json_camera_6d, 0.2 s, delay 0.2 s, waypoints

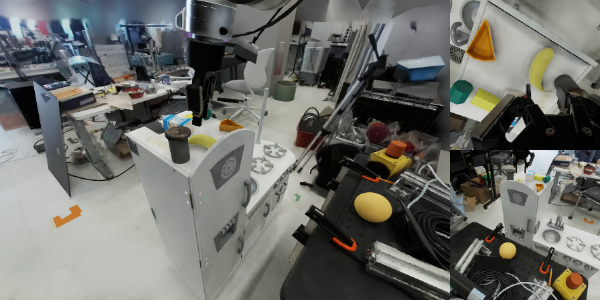R -60 -79 443, -15 80 57, -18 55 -82, 47. Camera 373, 1 -82 -57
{"arm": {"position": [-0.060, -0.079, 0.443], "rotation": [0.973, 0.225, -0.058, -0.176, 0.549, -0.817], "gripper": 0.047}}

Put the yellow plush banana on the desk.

{"arm": {"position": [-0.047, -0.026, 0.476], "rotation": [0.938, 0.315, -0.146, -0.303, 0.536, -0.788], "gripper": 0.047}}
